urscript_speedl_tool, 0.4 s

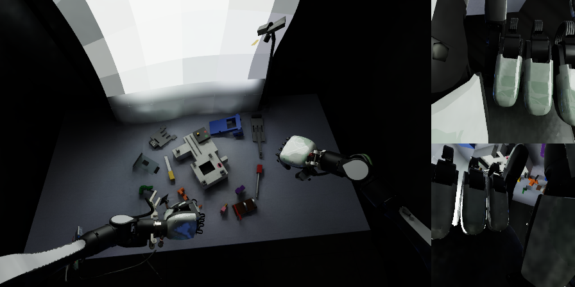R 258 760 278, -38 81 -45, 67 -9 -74, 24, tips 51 99 65, 57 53 70, 21 75 0, 32 74 -16, 44 72 -32. L -92 830 172, 12 95 29, 99 -8 -15, 36, tips 37 -102 68, 39 -45 75, 16 -76 5, 30 -74 -7, 46 -73 -20. Camera 953, 0 89 45, 100 0 0

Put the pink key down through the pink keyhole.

speedl(in_tool([0.022, 0.062, -0.007, -0.04, 0.10, 0.01]), a=5) # right
rq_move(176) # right
set_thumb([0.000, 0.000, 0.000]) # right
set_index([0.000, 0.000, 0.000]) # right
set_middle([0.000, 0.000, 0.000]) # right
set_ring([0.000, 0.000, 0.000]) # right
set_little([0.000, 0.000, 0.000]) # right
speedl(in_tool([-0.047, 0.176, 0.157, -0.07, 0.26, 0.67]), a=5) # left
rq_move(173) # left
set_thumb([0.000, 0.002, 0.000]) # left
set_index([0.000, -0.002, -0.001]) # left
set_middle([0.000, 0.000, 0.000]) # left
set_ring([0.000, 0.000, 0.000]) # left
set_little([0.000, 0.000, 0.000]) # left
